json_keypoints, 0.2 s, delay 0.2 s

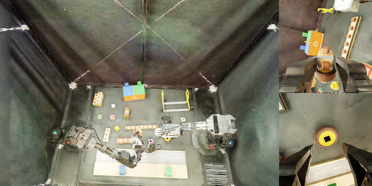R 11 -183 57, -1 -20 -98, -10 -97 20, 55. L 14 16 152, 88 -15 -44, -47 -27 -84, 31. Camera -224 7 1240, 44 1 -90, 3 -100 0
{"right": {"points": [12.6, -158.5, 174.2, 15.0, -146.5, 49.2, 7.8, -219.2, 64.3]}, "left": {"points": [-92.4, 34.3, 205.0, 1.9, 9.5, 130.5, 25.5, 23.2, 173.1]}}

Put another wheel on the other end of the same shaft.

{"right": {"points": [12.4, -158.7, 174.0, 14.9, -146.8, 48.9, 7.7, -219.5, 64.1]}, "left": {"points": [-98.8, 39.1, 187.3, 10.1, 12.1, 143.6, 17.1, 22.9, 159.0]}}
